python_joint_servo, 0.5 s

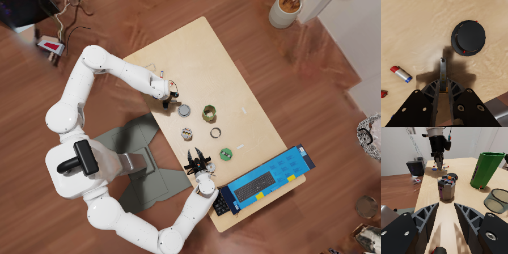R joints -24 -34 -12 -77 56 -15 49, 423 -119 69, 7 86 -51, 100 -9 0, 36. L joints 7 -40 22 -94 -122 51 33, 417 208 30, 7 -4 -100, -40 -92 1, 13. Camera 388 -162 1407, 6 12 -99, 90 -43 0
right.servo_j([-0.411, -0.595, -0.207, -1.342, 0.975, -0.267, 0.851])
right.gripper.move(0.036)
left.servo_j([0.115, -0.703, 0.388, -1.633, -2.121, 0.891, 0.571])
left.gripper.move(0.013)

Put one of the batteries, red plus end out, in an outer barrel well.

right.gripper.move(0.035)
left.servo_j([0.098, -0.731, 0.449, -1.606, -2.100, 0.856, 0.526])
left.gripper.move(0.000)
